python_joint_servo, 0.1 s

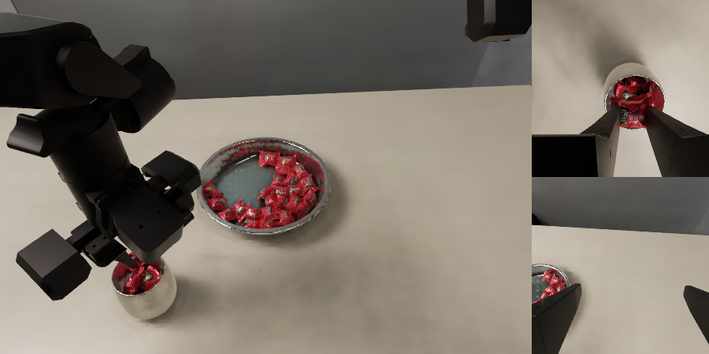R joints -1 70 77 -46 -1 0, 351 -286 309, 78 0 -63, -1 -100 -1, 86. L joints -27 93 72 -70 1 106, 250 150 112, -1 0 -100, -73 68 1, 18. Camera 0 16 464, 71 -6 -70, -11 -99 -3
right.servo_j([-0.026, 1.215, 1.337, -0.804, -0.021, -0.002])
right.gripper.move(0.086)
left.servo_j([-0.474, 1.625, 1.262, -1.218, 0.010, 1.844])
left.gripper.move(0.018)

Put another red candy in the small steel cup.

left.servo_j([-0.477, 1.595, 1.230, -1.212, 0.001, 1.869])
left.gripper.move(0.014)
